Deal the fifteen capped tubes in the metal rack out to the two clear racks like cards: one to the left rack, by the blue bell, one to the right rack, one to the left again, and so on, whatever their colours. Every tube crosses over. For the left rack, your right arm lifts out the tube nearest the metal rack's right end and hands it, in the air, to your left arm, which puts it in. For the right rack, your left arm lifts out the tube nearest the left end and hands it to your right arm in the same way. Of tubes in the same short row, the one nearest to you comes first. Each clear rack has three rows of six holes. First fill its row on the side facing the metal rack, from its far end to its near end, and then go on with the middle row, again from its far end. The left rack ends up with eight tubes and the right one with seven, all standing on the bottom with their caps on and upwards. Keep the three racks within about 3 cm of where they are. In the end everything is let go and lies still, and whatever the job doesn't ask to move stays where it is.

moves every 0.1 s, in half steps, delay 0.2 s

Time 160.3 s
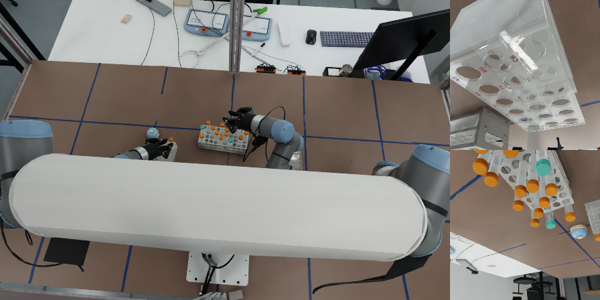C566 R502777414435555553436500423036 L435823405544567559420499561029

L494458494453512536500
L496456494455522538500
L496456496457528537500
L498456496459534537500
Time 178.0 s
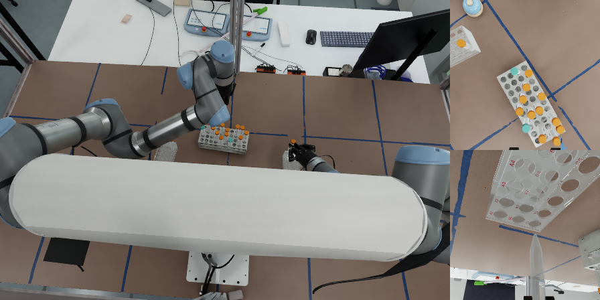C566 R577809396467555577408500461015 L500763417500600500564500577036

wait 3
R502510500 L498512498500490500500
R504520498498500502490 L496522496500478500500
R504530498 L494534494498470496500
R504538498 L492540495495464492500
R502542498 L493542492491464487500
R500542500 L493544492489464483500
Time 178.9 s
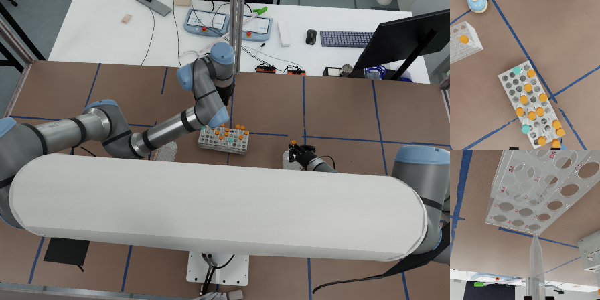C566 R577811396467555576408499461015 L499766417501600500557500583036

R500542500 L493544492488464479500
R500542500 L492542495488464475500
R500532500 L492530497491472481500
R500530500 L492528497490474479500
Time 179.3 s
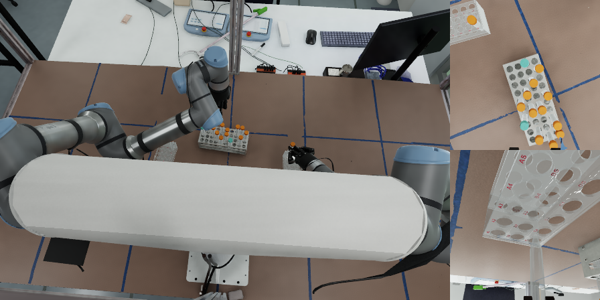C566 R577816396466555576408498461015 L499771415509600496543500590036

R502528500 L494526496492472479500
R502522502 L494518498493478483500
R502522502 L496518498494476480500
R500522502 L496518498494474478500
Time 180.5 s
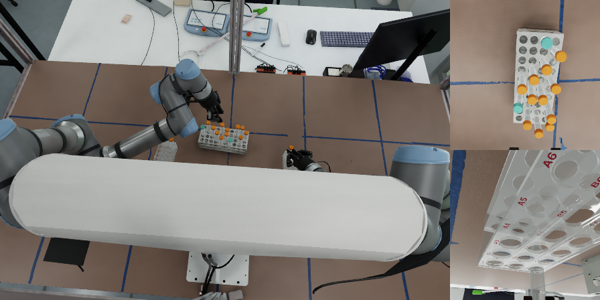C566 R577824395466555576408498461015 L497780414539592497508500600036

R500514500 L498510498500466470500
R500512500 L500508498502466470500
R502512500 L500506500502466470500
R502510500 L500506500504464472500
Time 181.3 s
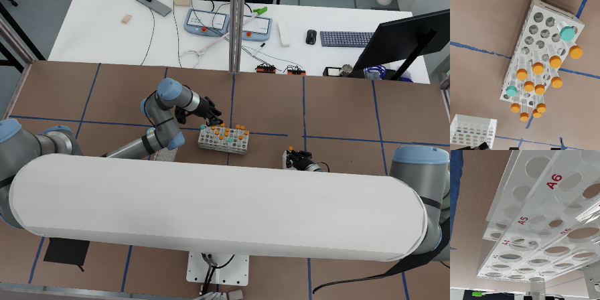C566 R578826395466555576408498461015 L497783414559580513479500598036

R500508502 L498504500508466471500
R500508502 L498502500510466471500
R500508502498500496490 L498502500512466471500
R500508504 L498502500512464473500
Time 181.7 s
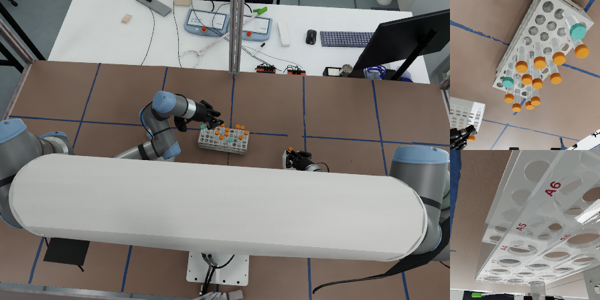C566 R577827395466556576408498461015 L497783414565572524465500594036

R500510504498500496490 L498502500514472469500
R500508504 L498502500516478467500
R502508504 L500500500514486473500
R502506502 L498502500509492481500
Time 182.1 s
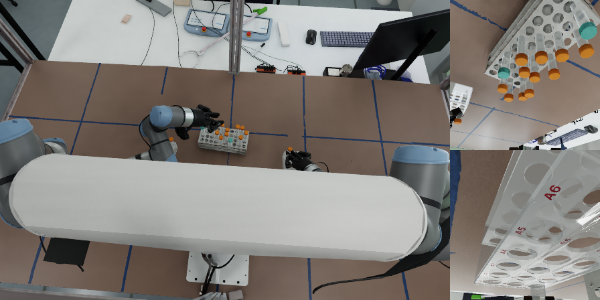C566 R577828395467557575408499460015 L497784414569562537453500588036

R502504502 L498502500505496490500
R502502502
R502502502
hold
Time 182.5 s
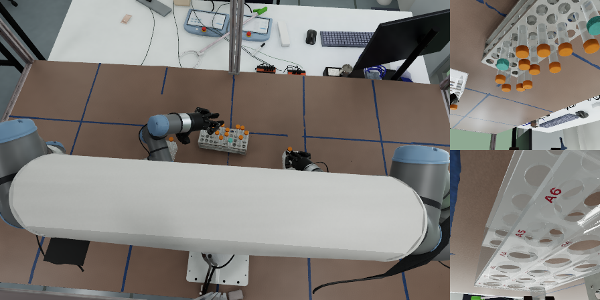C566 R577829395467557575408499460015 L497784414573555542450501587036

hold
hold
hold
hold
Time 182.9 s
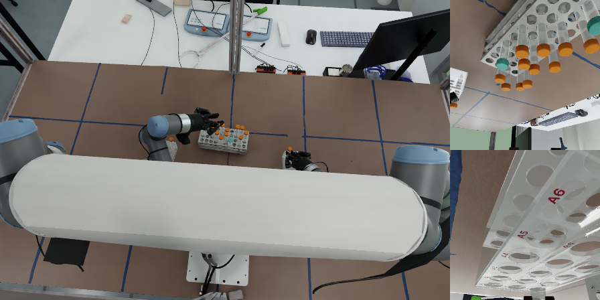C566 R577829396467558575408500461015 L497784414573554542450501587036

R500500500498500500514
R500500500498500500514
R503496490498500500514
R506490479500500500514
R510482473494500498513
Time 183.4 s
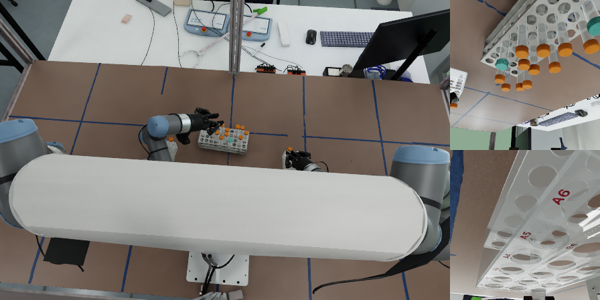C566 R577829396468558575408499461016 L497784414573554542450501586036

R512476469490500495500
R510472473475500488500
R508468475463500483500
R509462483452500480500
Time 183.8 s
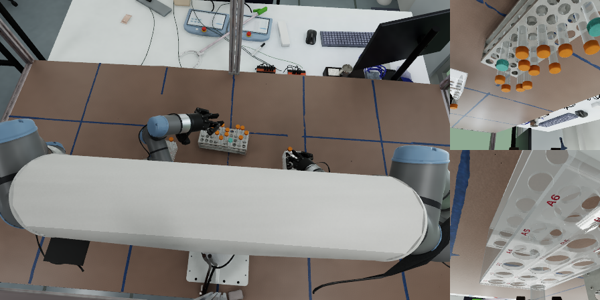C566 R578827393468561573408499460029 L497784414573555542450501587036

R507460487448500478500
R507456491446494476500
R506454494448486476500
R502454496450478476500
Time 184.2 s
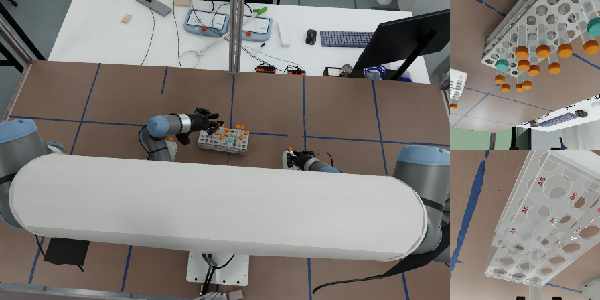C566 R579823391474576559408500460029 L497784414573555542450501586036

R502454496450470476500
R500456496454464473500
R498456498456460473500
R496456498458458473500
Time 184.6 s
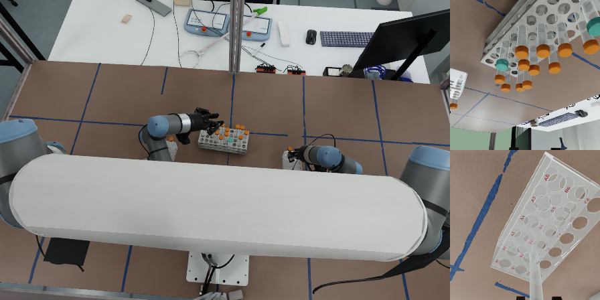C566 R580818391479590539413501451029 L497784414573555542450501587036

R492458501460456471500
R490458501462456471500
R488458501464454469500
R490466501472466476500
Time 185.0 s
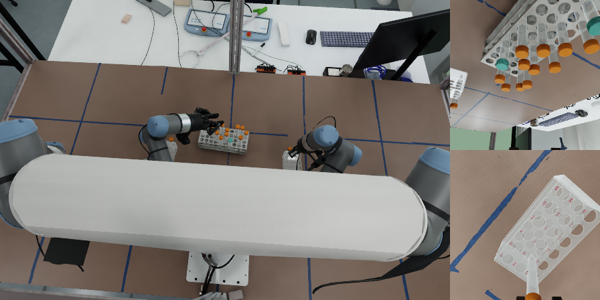C566 R580814391485597519423501437029 L497784414573554542450501587036

R492476501481476485500
R496486500489486493500
R498492500496492496500
hold
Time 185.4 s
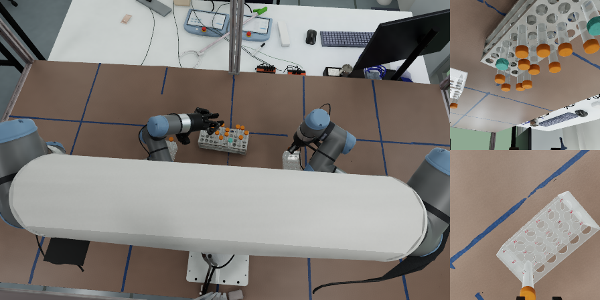C566 R578810391493600507432500426029 L497784414573554542450501587036

hold
hold
hold
hold
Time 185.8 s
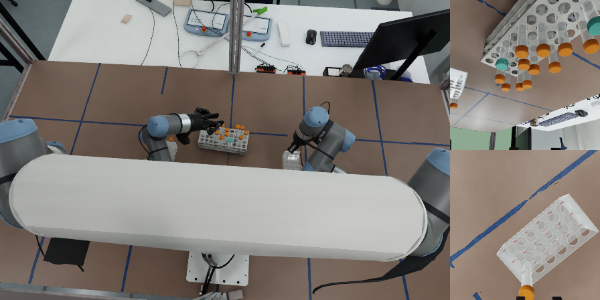C566 R578810391494600506434500425029 L497784414573554542450501587036

hold
R487506509500496500500
R454518532498486498500
R407534563496468496500
R351546596494450494500
R300548616494434494500
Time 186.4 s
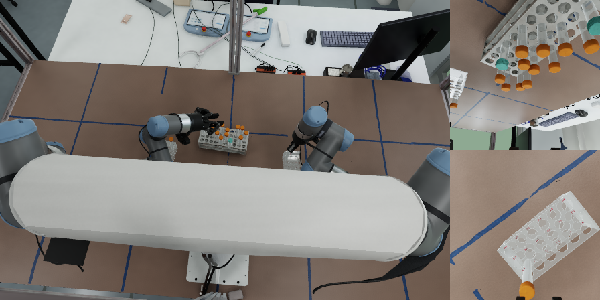C566 R576810393494600506436500423029 L497784414573554542450501587036

R263536624492424495500
R307524595494440496500
R304508585494440496500
R321496570494446498500
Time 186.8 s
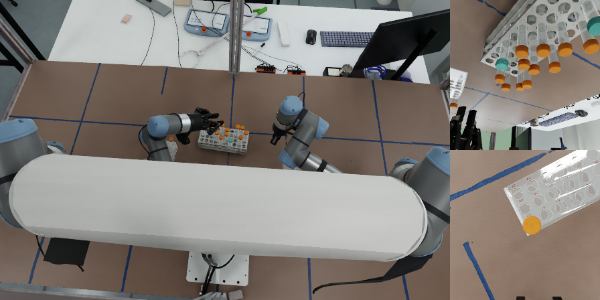C566 R552816407495600502459499409029 L497784414573554542450501587036

R350492554494456498500
R390492536496468498500
R431496519496480498500
R463498509498490500500
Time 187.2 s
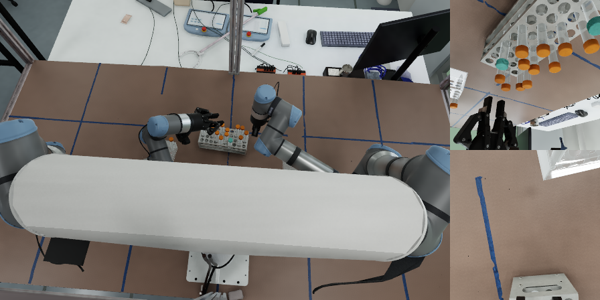C566 R532815416496600499479498402029 L497784414573554542450501587036

R482500501
R490502499
R494502498
R496502498
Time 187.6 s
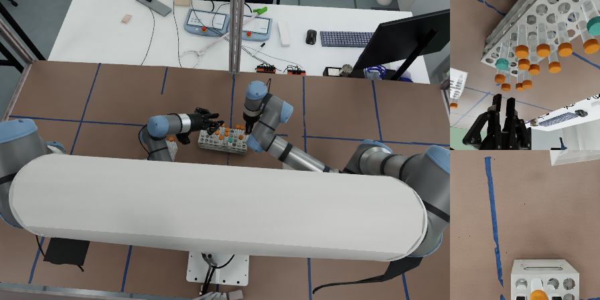C566 R528815417496600498483497401029 L497784414573554542450501587036

hold
hold
hold
hold
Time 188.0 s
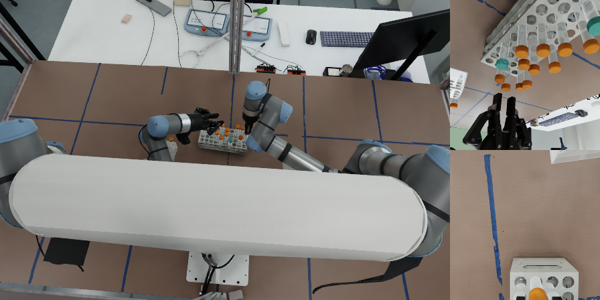C566 R528815417496600498484497401029 L497784414573554542450501587036

R502506500
R504510498
R504514498500500498500
R506516498
R506518500
R506516500
R504516500
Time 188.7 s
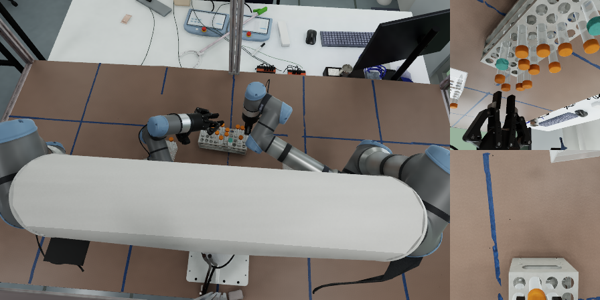C566 R528816416496600497484497401029 L497784414573554542450501587036

R504514500
R504514500
R504512500
R504512500
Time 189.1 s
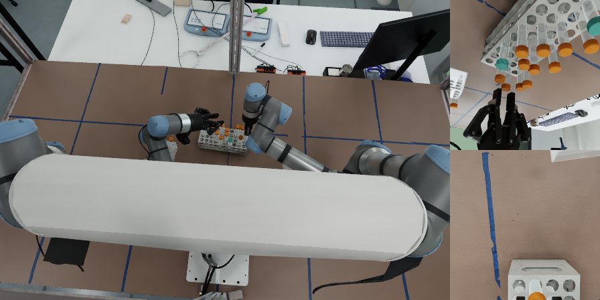C566 R528818416496600497484497401029 L497784414573554542450501587036

R504510500
R504510500
R504510500
R504510500
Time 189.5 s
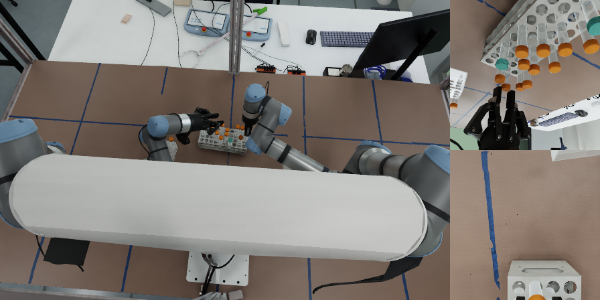C566 R528819416496600497484497401029 L497784414573554542450501587036

R504512500
R504512500
R504512500
R502510500
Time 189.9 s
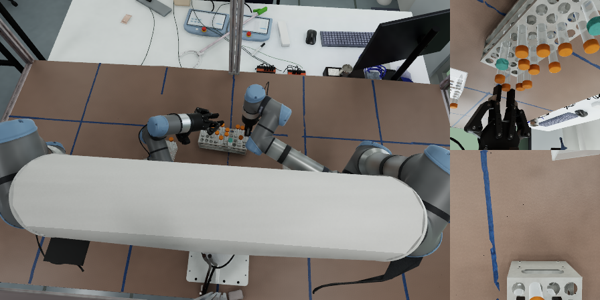C566 R528820416496600497484497401029 L497784414573554542450501587036

R502508500
R502506502
R504504502
R504502502
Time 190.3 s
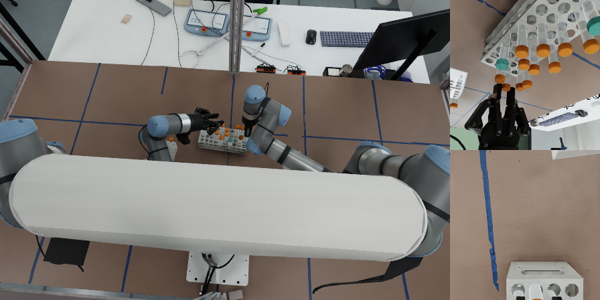C566 R528821416496600497484497401029 L497784414573554542450501587036

hold
hold
R502500500502500498471
R502500500502500500471
R500496500502500500471
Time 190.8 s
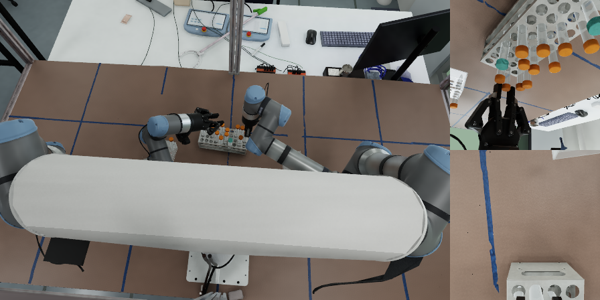C566 R528821416497600497484497401029 L497784414573554542450501587036

R496494500
R494482502500500500480
R492472505500500500480
R492462505500500500480
